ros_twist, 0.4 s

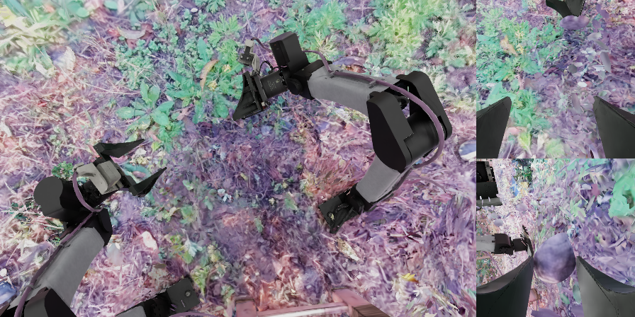R 359 -114 273, 17 93 -33, 17 -35 -92, 45. L 348 133 323, 20 -98 -5, -98 -19 -10, 86. Camera 145 -12 940, 16 -7 -99, -46 -89 -1

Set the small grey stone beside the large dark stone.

right_twist: {linear: {x: -0.006, y: 0.117, z: 0.021}, angular: {x: 0.56, y: 0.14, z: -0.11}}
right_gripper: {position: 0.000}
left_twist: {linear: {x: -0.007, y: -0.096, z: 0.006}, angular: {x: -0.07, y: -0.01, z: -0.07}}
left_gripper: {position: 0.087}
